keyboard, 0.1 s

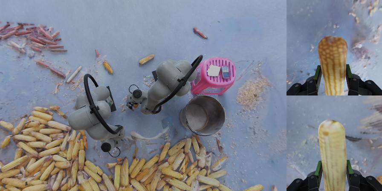R -266 1580 -93, -3 99 11, 79 9 -61, 45. L -41 1575 247, 1 100 0, -79 1 61, 46. Camera 1672, 0 98 19, 100 0 0

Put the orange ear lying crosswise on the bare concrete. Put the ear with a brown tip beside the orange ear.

R> d1 s1 e1 x40 L> d5 r1 s12 e1 x40
